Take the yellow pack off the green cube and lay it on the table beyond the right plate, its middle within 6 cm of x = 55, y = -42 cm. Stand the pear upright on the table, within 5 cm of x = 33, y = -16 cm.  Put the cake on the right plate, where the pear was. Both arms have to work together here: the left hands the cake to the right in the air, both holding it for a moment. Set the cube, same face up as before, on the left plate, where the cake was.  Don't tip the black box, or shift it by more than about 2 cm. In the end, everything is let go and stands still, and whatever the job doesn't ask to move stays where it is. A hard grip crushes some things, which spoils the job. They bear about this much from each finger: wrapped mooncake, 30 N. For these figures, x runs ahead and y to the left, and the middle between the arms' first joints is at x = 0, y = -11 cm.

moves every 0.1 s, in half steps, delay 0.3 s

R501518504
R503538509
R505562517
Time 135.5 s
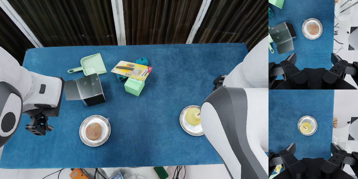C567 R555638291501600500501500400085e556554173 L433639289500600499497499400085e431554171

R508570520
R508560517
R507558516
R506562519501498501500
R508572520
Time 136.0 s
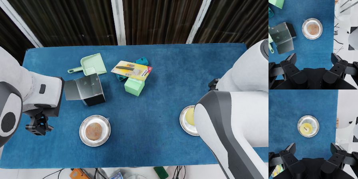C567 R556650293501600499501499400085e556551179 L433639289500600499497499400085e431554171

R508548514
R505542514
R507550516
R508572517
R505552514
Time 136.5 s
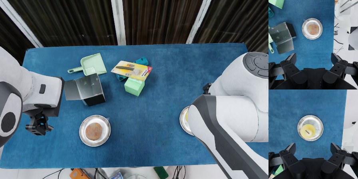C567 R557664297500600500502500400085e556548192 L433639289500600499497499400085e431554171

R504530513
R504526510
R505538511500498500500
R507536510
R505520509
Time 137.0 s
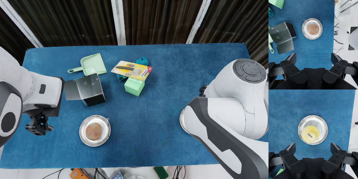C567 R558676300500600500502500400085e556546203 L433639289500600499497499400085e431554171

R503514506
R503514506
R503516506
R503516506
R503514506
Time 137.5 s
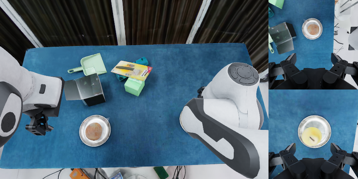C567 R559683302500600500502500400085e557546211 L433639289500600499497499400085e431554171

R504512504
R504506504
R503502503
hold
hold
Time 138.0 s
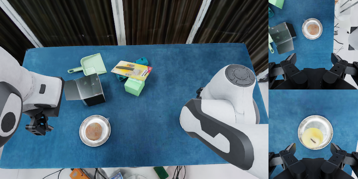C567 R559686302500600500502500400085e557546216 L433639289500600499497499400085e431554171

hold
R501520501
R503540500
R503554500
R501546501
R500532503
R500526500
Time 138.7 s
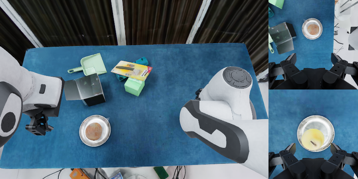C567 R559691303500600500503500400085e557547220 L433639289500600499497499400085e431554171

R500520500
R500516500
R499514501
R499514501
R499516501
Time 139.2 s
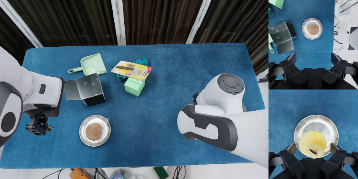C567 R559700303500600500503500400085e557549230 L433639289500600499497499400085e431554171

R499514501
R499512501
R499506501
hold
hold
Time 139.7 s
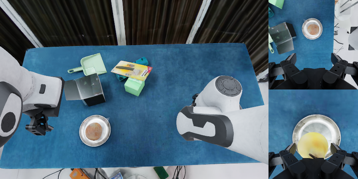C567 R559703303501600500503500400085e557550233 L433639289500600499497499400085e431554171

hold
hold
R500498500500500500460
R500498500500500500460
R499500499500500500460
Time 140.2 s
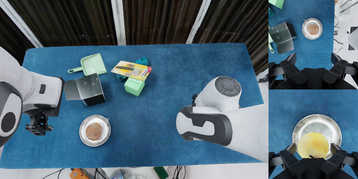C567 R559703303500600500503500400085e557550234 L433639289500600499497499400085e431554171

R499500499500500500460
R499482499500500500460
R499462499500500500460
R472442493500500500460
R445440485
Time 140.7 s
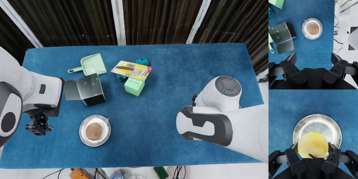C567 R559703303500600500503500400068e557550232 L433639289500600499497499400085e431554171

R424464481
R430486484
R437498485
R461498493
R456496492
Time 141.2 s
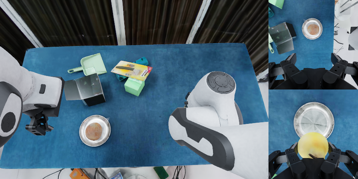C567 R548692300500600500503500400068e555547219 L433639289500600499497499400085e431554171

R449500487
R426500482
R452498490
R462498495
R452500493
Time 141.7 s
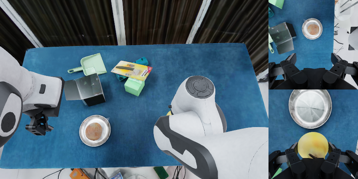C567 R533692297500600500503500400068e552547218 L433639289500600499497499400085e431554171

R423500485
R449502490
R461506496
R456514494
R435518489
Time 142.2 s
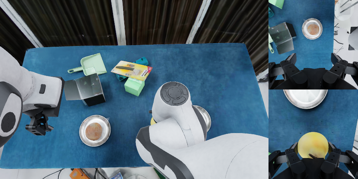C567 R519692293500600500503500400068e549547218 L433639289500600499497499400085e431554171

R456512494
R482518501
R489524502
R483530499
R484522501
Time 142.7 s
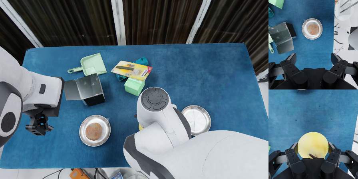C567 R508695290500600500503500400068e546548222 L433639289500600499497499400085e431554171

R489514502
R494512503
R497514503
R500516506
R500516506
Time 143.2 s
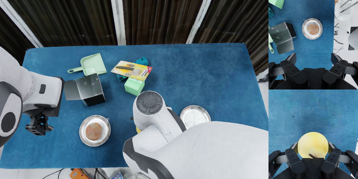C567 R505700290500600500503500400068e545550229 L433639289500600499497499400085e431554171

R498512504
R498506504
hold
R500500503501500501517
R500502503501500501517
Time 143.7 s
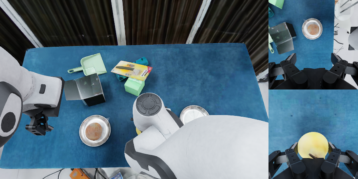C567 R505703290500600500503499400068e544551233 L433639289500600499497499400085e431554171

R500502503500500500517
R501502501500500500511
hold
hold
hold
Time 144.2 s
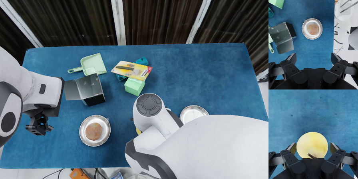C567 R505704290500600500503500400084e544551233 L433639289500600499497499400085e431554171

R500480500
R500460500
R500426497499502499500
R500410494496506498500
R495400513493514498500
R491398531490520495500
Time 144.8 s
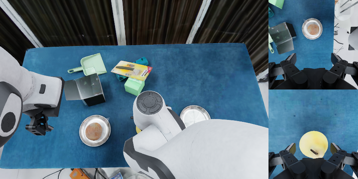C567 R505698291500600500502500400085e545550228 L433639289500600499497499400085e431554171

R487432553490520495460
R487464562492516497460
R485490566492514497460
R489492541494508497461
R486488543496508496470
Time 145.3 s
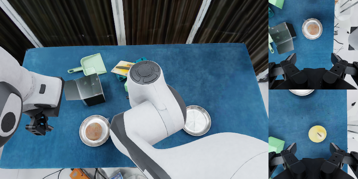C567 R503676298502600495488495401077e548547215 L433639289500600499497499400085e431554171

R486492549496514496479
R482496572493516496487
R490498551494508500500
R489496543496508498500
R483492549494512497500
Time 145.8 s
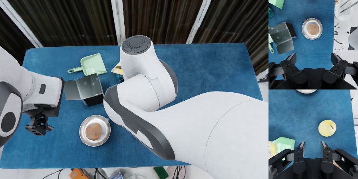C567 R499674314504599489475491404034e546550229 L433639289500600499497499400085e431554171

R478492573493516496500
R487498551494510497500
R487496542494508497500
R484490548494512497500
R479490574494514497500
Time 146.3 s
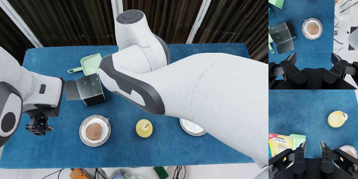C567 R497674327505599485465488407034e544555243 L433639289500600499497499400085e431554171

R490498551494508497500
R484498542494510497500
R481496550494514497500
R481500570494514497500
R489504546494508497500
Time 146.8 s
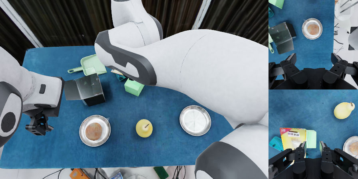C567 R493673340505598481455485412034e541564256 L433639289500600499497499400085e431554171

R489504532497506497500
R488500528497508497500
R489508535496508498500
R492510529496506498500
R491504520
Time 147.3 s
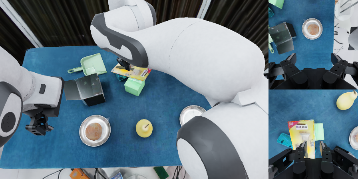C567 R491674351505597477447484417034e538572264 L433639289500600499497499400085e431554171

R491498514497502500500
R493502512
R494508514497502500500
R494506511499504499500
R493504510
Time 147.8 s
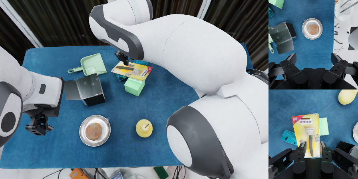C567 R489676358505597475443482420034e536579270 L433639289500600499497499400085e431554171

R494502508
R496502504
R499498501
R499496499
R499496499
